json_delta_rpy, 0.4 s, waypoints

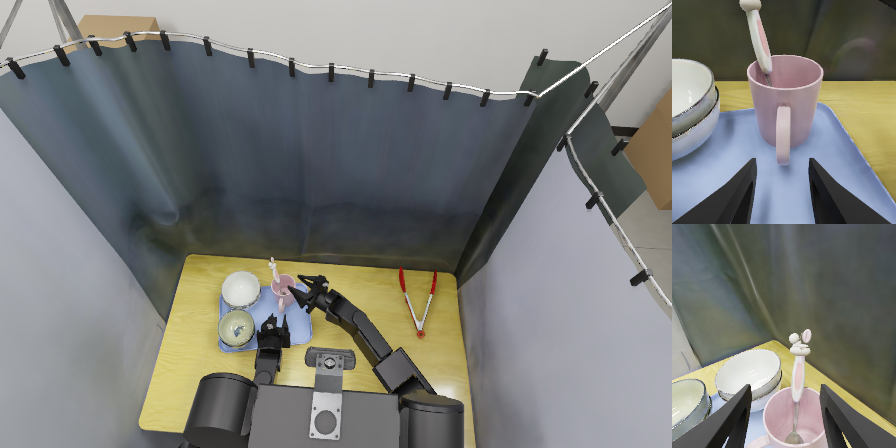R 444 130 180, 50 87 0, 86 -49 -15, 49. L 367 183 77, 96 0 -29, 0 -100 0, 37. Camera -137 -8 1357, 57 2 -82, 7 -100 2

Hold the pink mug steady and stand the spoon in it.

{"right": {"position": {"x": -1.1, "y": -3.7, "z": 1.1}, "rotation": {"roll": 0.2, "pitch": 0.0, "yaw": 0.0}}, "left": {"position": {"x": -1.5, "y": -1.0, "z": 11.2}, "rotation": {"roll": 0.1, "pitch": -1.5, "yaw": -0.4}, "grip": 0.38}}
